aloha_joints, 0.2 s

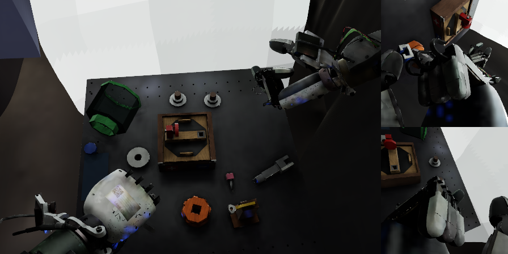R joints -14 -79 118 56 -75 79, 615 -172 155, 88 13 -45, 43 -60 68, 44, tips 39 105 68, 42 36 74, 23 74 2, 36 73 -13, 47 71 -29. L joints 45 -33 29 -10 -28 91, 330 134 92, -5 -28 -96, 77 -62 14, 11, tips 34 -89 74, 32 -49 76, 25 -73 17, 41 -70 5, 56 -67 -8. Camera 160 47 690, 50 -6 -86, -13 -99 0
[0.785, -0.583, 0.502, -0.181, -0.495, 1.589, 0.12, 0.034, -0.089, 0.074, 0.032, -0.049, 0.076, 0.025, -0.073, 0.017, 0.041, -0.070, 0.005, 0.056, -0.067, -0.008, -0.249, -1.374, 2.056, 0.976, -1.312, 1.386, 0.46, 0.039, 0.105, 0.068, 0.042, 0.036, 0.074, 0.023, 0.074, 0.002, 0.036, 0.073, -0.013, 0.047, 0.071, -0.029]

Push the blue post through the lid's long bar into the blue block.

[0.737, -0.545, 0.474, -0.088, -0.474, 1.663, 0.00, 0.034, -0.090, 0.074, 0.032, -0.049, 0.076, 0.025, -0.073, 0.017, 0.041, -0.070, 0.005, 0.056, -0.067, -0.008, -0.249, -1.374, 2.056, 0.976, -1.312, 1.386, 0.52, 0.039, 0.105, 0.068, 0.042, 0.037, 0.074, 0.023, 0.074, 0.002, 0.036, 0.073, -0.013, 0.047, 0.071, -0.029]
